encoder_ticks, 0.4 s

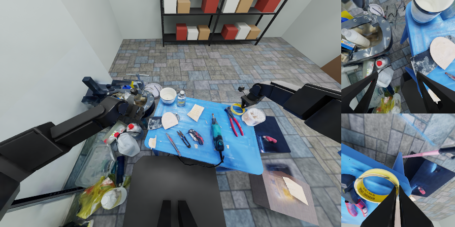R joints -54 42 75 -34 -69 25 65, 591 -475 20, -8 -4 -100, 32 -95 1, 5. L joints 25 -48 -53 110 50 26 -61, 502 223 99, 39 -17 -91, -39 -92 0, 86. Torso joints 180. Base. Camera 218 25 568, 50 0 -87, 1 -100 0
1429,2529,2901,1659,1263,2335,2789,5,2330,1502,1450,3301,2613,2343,1349,86,180,0,0,2048

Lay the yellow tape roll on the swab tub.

1387,2587,2884,1530,1235,2282,2886,1,2330,1502,1450,3301,2613,2343,1349,88,180,0,0,2048
